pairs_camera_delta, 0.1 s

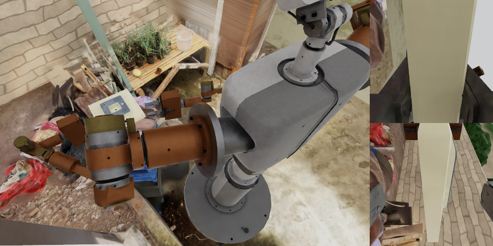R -169 -63 959, -98 17 -10, -2 -57 -82, 61. L -385 -15 928, 84 -45 30, -2 -58 -81, 20. Base. Camera 1300, 0 -50 -86

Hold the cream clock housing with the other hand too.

R: position x=-17 y=+0 z=+2 rotation rx=+0.0 ry=+0.3 rz=+0.0 grip=-1 | L: position x=+0 y=+0 z=+0 rotation rx=+0.1 ry=+0.0 rz=+0.0 grip=-20 | base forward=+0 left=+0 turn_left=+0.0
